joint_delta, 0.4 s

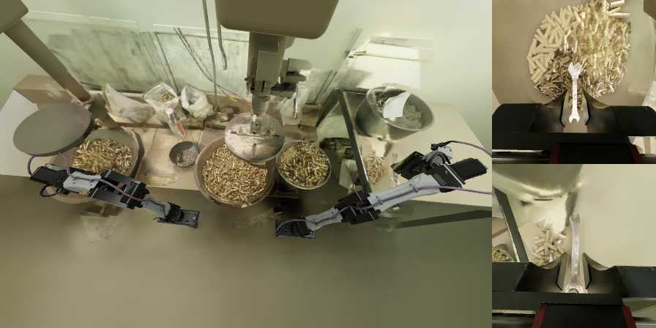R joints -67 108 132 -71 -38 -25, 252 -672 346, 77 -25 -58, -39 -92 -12, 33. L joints 84 96 75 -26 22 -7, 117 739 164, 44 59 -68, 90 -27 35, 28. Camera -119 -14 939, 46 0 -89, 9 -99 5

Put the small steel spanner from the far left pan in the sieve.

R496499511551494491467 L500500500500500500472
